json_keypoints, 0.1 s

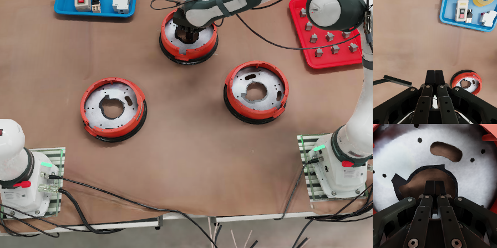R 508 -52 27, 0 0 -100, -35 -94 0, 0. L 546 513 446, -8 0 -100, 6 -100 -1, 0. Camera -249 8 1085, 34 -2 -94, -7 -100 0
{"right": {"points": [507.7, -52.2, 147.2, 511.6, -43.0, 27.2, 504.7, -61.7, 27.2]}, "left": {"points": [556.4, 513.0, 565.9, 547.0, 503.1, 446.3, 545.8, 523.3, 446.4]}}

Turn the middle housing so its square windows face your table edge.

{"right": {"points": [507.9, -54.8, 147.6, 511.6, -45.2, 27.6, 504.6, -63.9, 27.6]}, "left": {"points": [556.4, 513.0, 565.9, 547.0, 503.2, 446.3, 545.8, 523.2, 446.4]}}
